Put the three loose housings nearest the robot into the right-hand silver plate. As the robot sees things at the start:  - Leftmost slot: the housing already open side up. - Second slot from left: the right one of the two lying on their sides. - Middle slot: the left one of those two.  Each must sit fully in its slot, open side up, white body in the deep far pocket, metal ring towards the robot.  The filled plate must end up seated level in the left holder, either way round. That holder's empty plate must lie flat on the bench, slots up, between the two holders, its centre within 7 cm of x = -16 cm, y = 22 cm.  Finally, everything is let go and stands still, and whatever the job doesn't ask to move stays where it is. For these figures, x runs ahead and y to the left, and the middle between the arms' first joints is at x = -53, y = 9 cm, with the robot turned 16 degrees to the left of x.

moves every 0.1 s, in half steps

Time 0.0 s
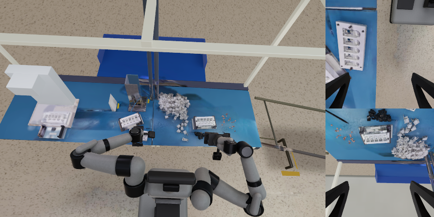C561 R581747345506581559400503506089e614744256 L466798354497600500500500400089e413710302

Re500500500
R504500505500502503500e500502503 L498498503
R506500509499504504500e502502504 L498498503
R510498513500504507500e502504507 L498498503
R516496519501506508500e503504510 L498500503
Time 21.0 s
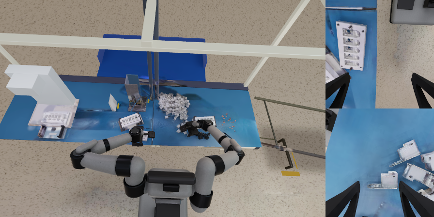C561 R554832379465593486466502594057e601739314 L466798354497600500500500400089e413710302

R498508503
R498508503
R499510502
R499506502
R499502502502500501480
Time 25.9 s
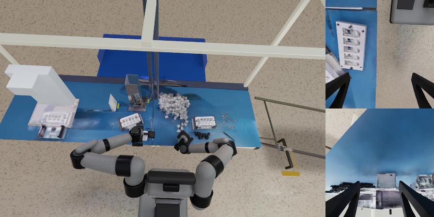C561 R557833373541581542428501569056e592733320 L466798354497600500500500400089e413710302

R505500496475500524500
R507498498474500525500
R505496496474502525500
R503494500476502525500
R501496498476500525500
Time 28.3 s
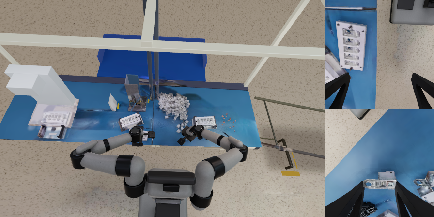C561 R556830369501600500429501570044e602725314 L466798354497600500500500400089e413710302

R523414532503514500490
R538406549503526502490
R544410551502534504504
R553422552500536503500
R553430552498536503490
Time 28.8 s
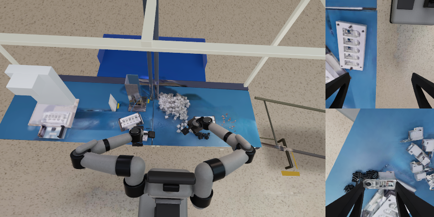C561 R563811378495600497447500585044e605717311 L466798354497600500500500400089e413710302

R557448558499536504490
R561464558499536504490
R542482537499524502504
R538492536499522502500
R537500540496524505490
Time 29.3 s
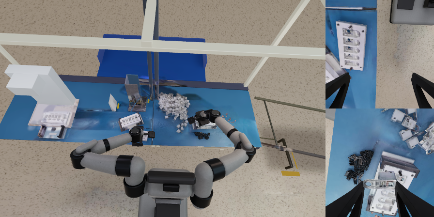C561 R575805389490599497470500595044e605716312 L466798354497600500500500400089e413710302

R542498541498522503490
R538498536496520502490
R528500536498520503504
R525498536499518504500
R519496524499512502490
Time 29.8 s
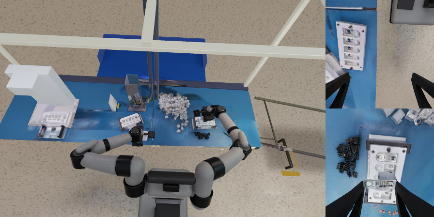C561 R584806398487599497488501599044e602721316 L466798354497600500500500400089e413710302

R512506517500508500490
R504514511500506500490
R504516511500504500504
R507512510
R506506512501502498490
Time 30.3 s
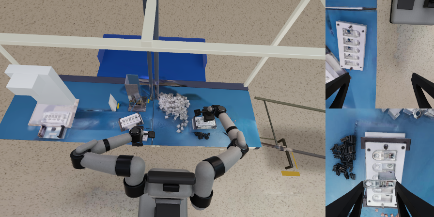C561 R586810399485599496492503600044e601724318 L466798354497600500500500400089e413710302

R504500511
R504502508
R504504508504500498504
R504506508
R504502508502500497490
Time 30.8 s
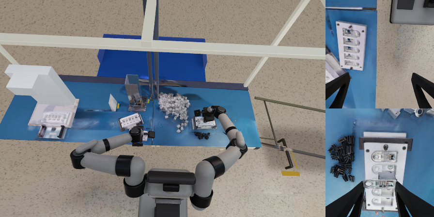C561 R586813399485599496493503600044e600725318 L466798354497600500500500400089e413710302

R503496510
R503494510502500497504
R506492509
R507492508501500498490
R507492508
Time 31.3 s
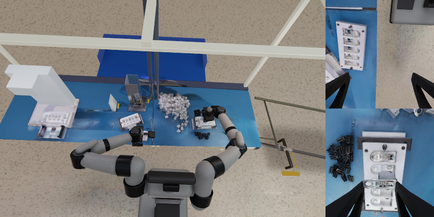C561 R586813400485599496493503600044e600725319 L466798354497600500500500400089e413710302

R502494507
R499496504503500500504
R499496502
R500498500500500500490
hold
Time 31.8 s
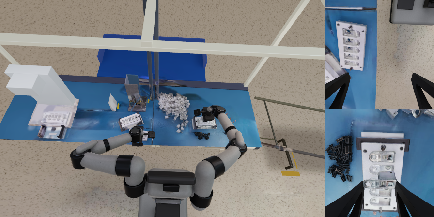C561 R586812400485599496492502600044e600725319 L466798354497600500500500400089e413710302

R503500500500500500504
hold
R500500500500500500490
R500504500
R500508500500500500504
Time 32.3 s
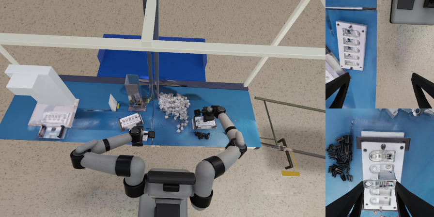C561 R586813400485599496493503600044e600726319 L466798354497600500500500400089e413710302

R503512500
R502512501500500500490
R498514499
R498514499500500500504
R497514500
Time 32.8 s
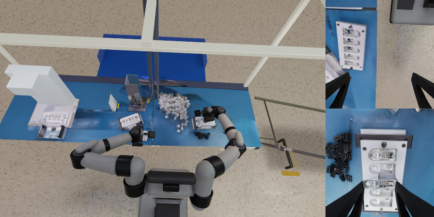C561 R587815400486599496493503600044e599727319 L466798354497600500500500400089e413710302

R499512502502500501490
R499512502
R499514502500498500504
R497512500
R494510498500498500490
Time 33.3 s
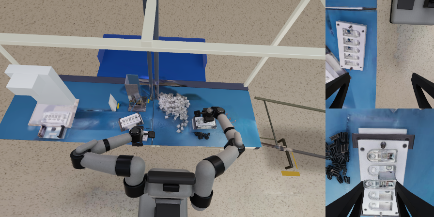C561 R587817400486599496493503600044e598728320 L466798354497600500500500400089e413710302

R496510499
R498510499500500500504
R497510500
R499506502502500501490
R499506502
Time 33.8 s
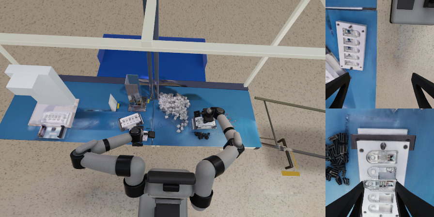C561 R587818400486599496493503600044e598729320 L466798354497600500500500400089e413710302

R498506499500498500504
R499506502
R500504503500500500490
R499506502
R499506502500500500504
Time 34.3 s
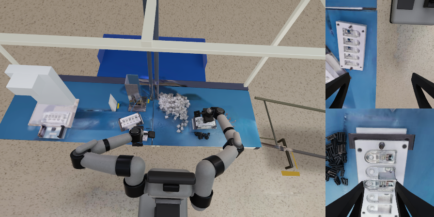C561 R587819401486599497493502600044e598729320 L466798354497600500500500400089e413710302

R500508500
R497508500500498500490
R498512499
R497516498499500502504
R495520496
